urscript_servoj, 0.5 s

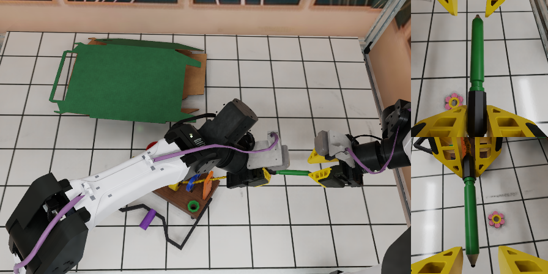R joints -17 92 72 -84 -46 -110, 261 -273 176, 8 73 -68, 99 -10 0, 27. L joints -53 119 97 -28 29 29, 260 -173 156, -5 -75 -67, -100 5 1, 14. Camera 1 -4 859, 44 -5 -90, -3 -100 5
servoj([-0.3015, 1.6078, 1.2613, -1.4687, -0.7951, -1.9160]) # right
rq_move(180) # right
servoj([-0.9244, 2.0713, 1.6979, -0.4902, 0.5067, 0.5024]) # left
rq_move(217) # left

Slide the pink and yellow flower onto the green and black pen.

servoj([-0.1939, 1.5583, 1.2272, -1.3319, -0.6515, -1.3450]) # right
rq_move(179) # right
servoj([-0.8955, 1.8379, 1.5192, -0.5406, 0.5594, 0.6126]) # left
rq_move(255) # left
